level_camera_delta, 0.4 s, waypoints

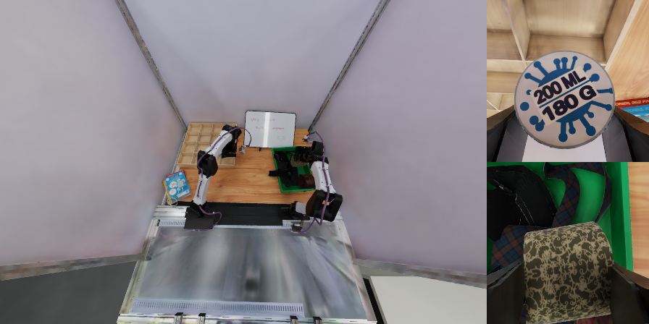R 382 788 505, -2 69 73, 100 2 1, 71. L -151 831 566, -19 98 2, 1 2 -100, 59. Camera 953, -1 86 51, 100 1 0

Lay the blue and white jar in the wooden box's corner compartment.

R538528498499507496464 L501548502498504503459
